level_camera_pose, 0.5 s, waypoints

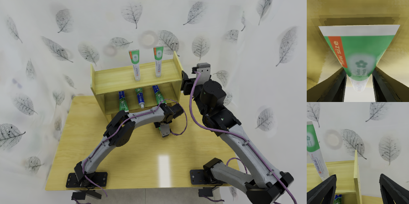R 141 514 504, -19 3 98, 98 6 19, 59. L 16 941 515, -18 89 41, -93 -2 -37, 37. Camera 959, -2 82 57, 100 2 0
R535629376481503598598506519059 L504735379482589541407498463037

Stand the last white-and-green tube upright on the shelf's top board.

R535629376481502598598506519060 L504726374485589544419515444026
